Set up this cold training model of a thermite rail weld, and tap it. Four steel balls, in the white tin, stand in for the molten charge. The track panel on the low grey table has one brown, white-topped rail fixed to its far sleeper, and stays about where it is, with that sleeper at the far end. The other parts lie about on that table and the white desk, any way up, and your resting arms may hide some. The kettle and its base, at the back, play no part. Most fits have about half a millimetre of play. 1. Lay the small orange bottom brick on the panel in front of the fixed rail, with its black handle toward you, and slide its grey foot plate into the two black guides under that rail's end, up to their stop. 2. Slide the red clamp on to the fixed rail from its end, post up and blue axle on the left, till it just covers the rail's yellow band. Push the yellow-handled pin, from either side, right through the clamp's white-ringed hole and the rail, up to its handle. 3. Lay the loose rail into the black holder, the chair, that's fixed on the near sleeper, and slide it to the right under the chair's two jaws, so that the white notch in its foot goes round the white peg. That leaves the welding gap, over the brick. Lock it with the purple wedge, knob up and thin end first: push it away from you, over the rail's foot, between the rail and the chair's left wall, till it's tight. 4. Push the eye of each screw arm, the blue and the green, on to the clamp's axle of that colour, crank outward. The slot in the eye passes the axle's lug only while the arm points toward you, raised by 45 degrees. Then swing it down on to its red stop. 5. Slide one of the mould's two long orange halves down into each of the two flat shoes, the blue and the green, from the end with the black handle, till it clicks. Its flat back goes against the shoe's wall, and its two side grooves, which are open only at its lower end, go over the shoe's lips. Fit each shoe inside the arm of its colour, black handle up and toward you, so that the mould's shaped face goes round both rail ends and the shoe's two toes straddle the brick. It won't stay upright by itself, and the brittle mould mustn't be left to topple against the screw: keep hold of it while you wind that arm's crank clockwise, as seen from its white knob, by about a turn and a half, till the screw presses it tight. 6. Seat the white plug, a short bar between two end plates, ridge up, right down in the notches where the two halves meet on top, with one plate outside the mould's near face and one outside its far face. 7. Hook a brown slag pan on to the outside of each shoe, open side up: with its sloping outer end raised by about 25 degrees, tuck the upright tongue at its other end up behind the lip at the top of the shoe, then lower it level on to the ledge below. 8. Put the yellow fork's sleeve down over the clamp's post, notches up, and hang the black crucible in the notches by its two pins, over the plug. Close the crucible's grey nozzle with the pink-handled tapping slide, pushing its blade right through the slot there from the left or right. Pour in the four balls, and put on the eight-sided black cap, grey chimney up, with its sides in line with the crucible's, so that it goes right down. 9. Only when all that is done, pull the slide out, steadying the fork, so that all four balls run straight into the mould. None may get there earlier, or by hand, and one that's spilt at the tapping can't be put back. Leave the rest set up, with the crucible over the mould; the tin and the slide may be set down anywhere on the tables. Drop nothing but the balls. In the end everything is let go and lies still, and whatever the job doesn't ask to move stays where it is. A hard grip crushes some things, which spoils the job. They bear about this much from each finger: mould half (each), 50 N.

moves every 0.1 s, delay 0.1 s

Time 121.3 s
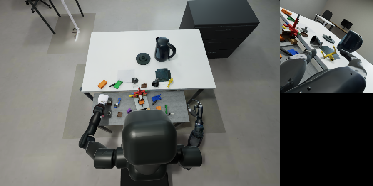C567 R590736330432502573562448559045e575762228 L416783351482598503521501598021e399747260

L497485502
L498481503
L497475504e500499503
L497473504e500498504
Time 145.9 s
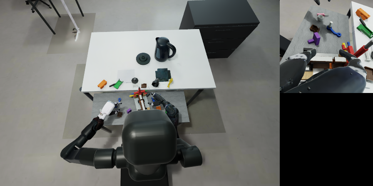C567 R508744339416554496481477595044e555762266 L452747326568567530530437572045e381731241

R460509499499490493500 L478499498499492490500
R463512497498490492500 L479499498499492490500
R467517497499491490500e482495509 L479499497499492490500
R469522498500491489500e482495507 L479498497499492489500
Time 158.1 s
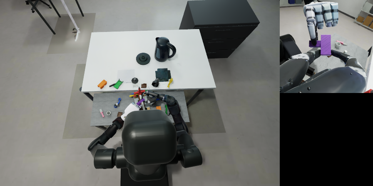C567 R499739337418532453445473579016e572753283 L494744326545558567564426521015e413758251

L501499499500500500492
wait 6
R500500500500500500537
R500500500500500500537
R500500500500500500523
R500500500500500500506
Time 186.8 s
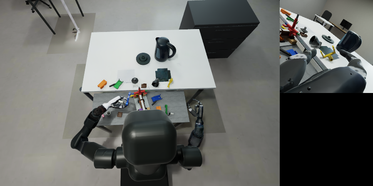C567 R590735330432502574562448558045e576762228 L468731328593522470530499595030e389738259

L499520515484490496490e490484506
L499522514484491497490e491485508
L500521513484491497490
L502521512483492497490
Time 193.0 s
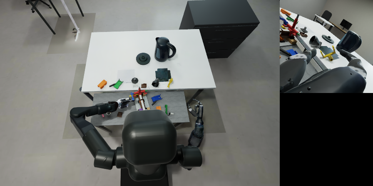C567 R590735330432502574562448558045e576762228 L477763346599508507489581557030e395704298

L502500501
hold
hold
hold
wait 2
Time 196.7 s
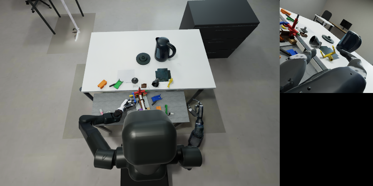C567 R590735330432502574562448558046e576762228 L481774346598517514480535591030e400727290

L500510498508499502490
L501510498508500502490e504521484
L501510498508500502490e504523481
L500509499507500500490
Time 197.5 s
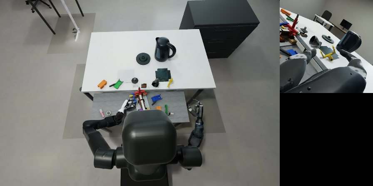C567 R590735330432502574562448558046e576762228 L481778347597518518479514597030e403737283

L501503498
L501502498
L501502498
L500502498
L501501498
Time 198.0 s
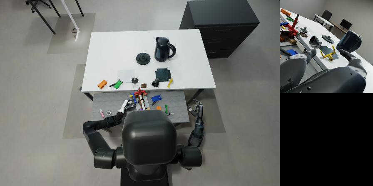C567 R590735330432502574562448558046e576762228 L481778347597518519479514597030e403738282

L501501498
L500501498
hold
L501500500500500500520
L501500501500500500520
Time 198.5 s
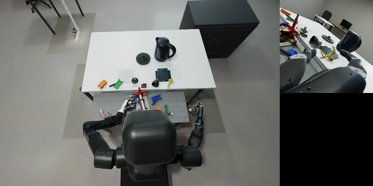C567 R590735330432502574562448558046e576762228 L481778347597518519479514597030e403738282

L500500501500500500515
L499500501500500500505e500503496
L495500501e497504492
L491501501
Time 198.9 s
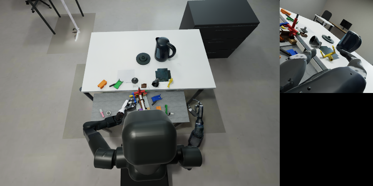C567 R590735330432502574562448558046e576762228 L482778346597518517480514597038e404739281

L486501500
L485501500
L486502500e493503488
L488501501e494504487
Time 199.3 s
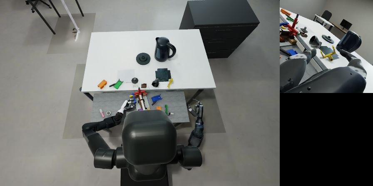C567 R590735330432502574562448558046e576762228 L480779345597517517481515597038e402739279

L487501501
L486502501
L486502500
L486501501
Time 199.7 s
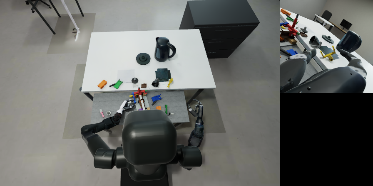C567 R590735330432502574562448558046e576762228 L477779344597517517481515597038e401740275

L489500502e495503489
L491499503e497504490
L493501503
L495501501
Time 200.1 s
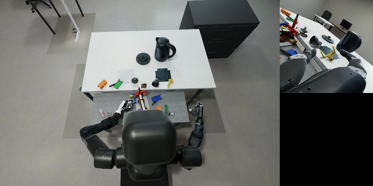C567 R590735330432502574562448558046e576762228 L475779344597517517480515597038e399741273

L496500501
L496500502
L497500502
L497501501
L498501501
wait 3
L498491500504504505500
L496483500508508509500
L494477501510510511500
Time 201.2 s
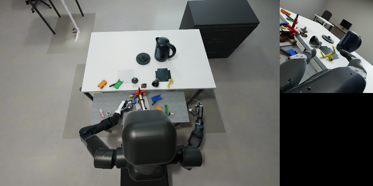C567 R590735330432502574562448558046e576762228 L474778344597521515482511598038e398739273

L495475502510511512500
L496477500510511512500
L496477500510511512500e487478508
L497478500510510512500
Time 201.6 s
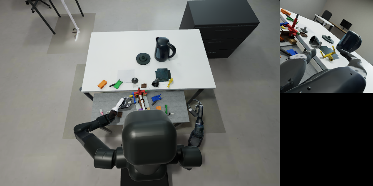C567 R590735330432502574562448558046e576762228 L472769344593536505496496600038e392731276

L497477500510510512500
L499476501511510511500
L501477500511510512500
L503480499511511512500
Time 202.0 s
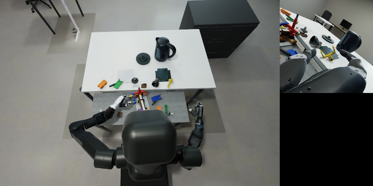C567 R590735330432502574562448558046e576762228 L471761344586551499511483598038e388722279

L506479499511511511500
L508480500511511511493
L511480499511511511493
L515481499511511510500
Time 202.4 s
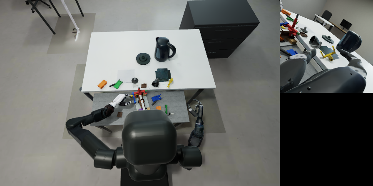C567 R590735330432502574562448558046e576762228 L473755343576565496528473592038e387715283

L517482499511512510500
L521484498510512510500
L525484498510512510500
L531485497511513510500
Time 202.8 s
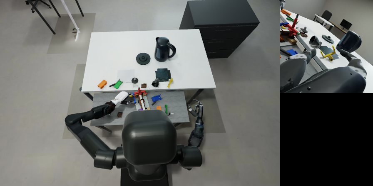C567 R590735330432502574562448558046e576762228 L478749343564576495546467582037e388708289

L535486496511514510500
L538489494510514510500
L540490493509514510500
L542492491509514510500
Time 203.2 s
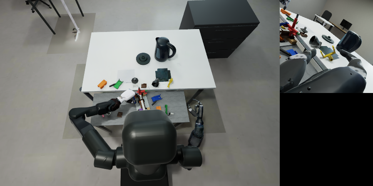C567 R590735330432502574562448558046e576762228 L490745342551586496564465569037e395704298

L543494490510513510500
L542497488510513510500
L542499485509514511500
L540500485509513512500e538494521
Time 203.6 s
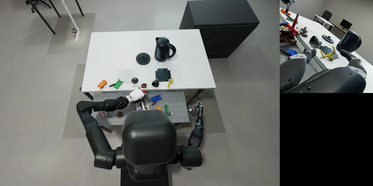C567 R590735330432502574562448558046e576762228 L502744340539592500577467555037e405700307

L538501485510513512500e539496519
L536502484510512510500
L534503485511511510500
L531506485511511512500e534518507
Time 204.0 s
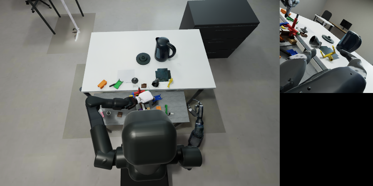C567 R590735330432502574562448558046e576762228 L517746336521597509591477535037e420698315

L531507483509510510500
L529509483509510509500
L526510485511511510500
L523511488512510511500
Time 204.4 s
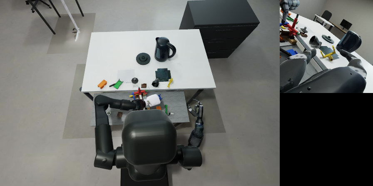C567 R590735330432502574562448558046e576762228 L527749331509597521597487520037e432702318

L523512489513510511500e534508502
L522514489513510510500e533513499
L522518487511509510500
L521521489512509510500
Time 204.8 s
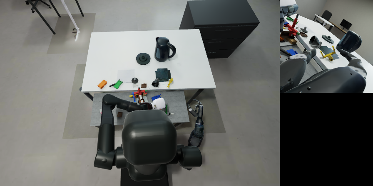C567 R590735330432502574562448558046e576762228 L535753329498592539600499507037e444704320

L521524491513510510500e532516494
L522528494514509509500e529525490
L522535494512508508500
L514526493506505506500
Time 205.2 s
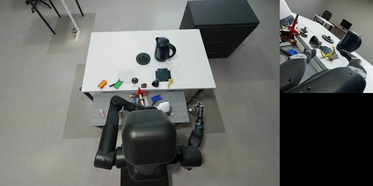C567 R590735330432502574562448558046e576762228 L542760328493583555599510498037e455708319

L511524494505504505500e513525488
L512522496507504503500e510531486
L510527495504502503500
L510523493503503503500
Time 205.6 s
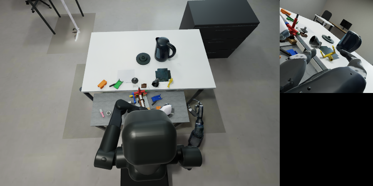C567 R590735330432502574562448558046e576762228 L547770328491575565598518494037e461717315

L507515495503503503500
L506512495502503502500e503518490
L505511496502502501500e501520489
L504512495500501501500
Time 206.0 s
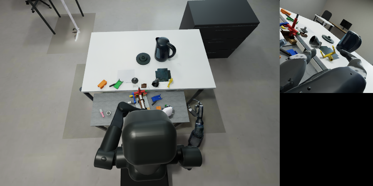C567 R590735330432502574562448558046e576762228 L549776328490571569597522491037e464722312

L505510495
L506508495501502501500
L505509495502502501500e504511492
L504509495502502501500e503512492
